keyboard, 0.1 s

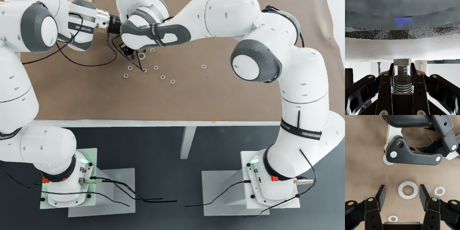R -131 964 669, -1 100 -2, 81 2 59, 57. L -104 965 778, 92 39 3, -1 -3 100, 31. Camera 985, 1 93 37, 100 -2 0

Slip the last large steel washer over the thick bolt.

R> f2 L> x31
